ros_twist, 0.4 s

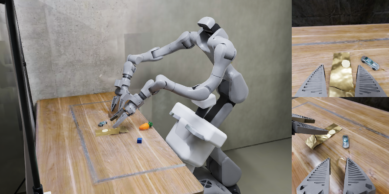R 637 -99 69, 45 44 -78, 66 -75 -4, 49. L 702 84 65, 76 -6 -65, -8 -100 -1, 100. Camera 1065 1688 834, -32 -88 -34, -94 34 0

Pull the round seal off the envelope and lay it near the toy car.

right_twist: {linear: {x: -0.030, y: -0.029, z: 0.038}, angular: {x: -0.02, y: -0.10, z: 0.11}}
right_gripper: {position: 0.050}
left_twist: {linear: {x: -0.042, y: 0.004, z: 0.039}, angular: {x: 0.00, y: -0.04, z: -0.01}}
left_gripper: {position: 0.102}
